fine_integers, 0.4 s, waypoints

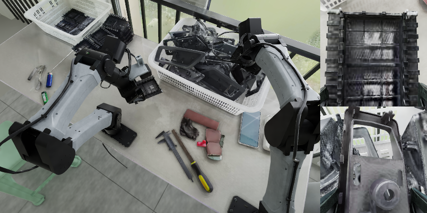R 497 -33 135, 58 -9 -81, -15 -99 0, 73. L 155 279 126, 39 -29 -87, -50 -86 6, 88. Camera -114 2 695, 39 26 -88, 54 -84 -1
49716,-3275,13456,29338,-2162,9571,7261,15513,27883,12615,27776,-7280,6966,8831

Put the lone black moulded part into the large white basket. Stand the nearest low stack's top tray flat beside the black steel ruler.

49781,-3381,13778,29375,-2255,9667,3226,14108,22870,10941,26226,-10227,6538,4689
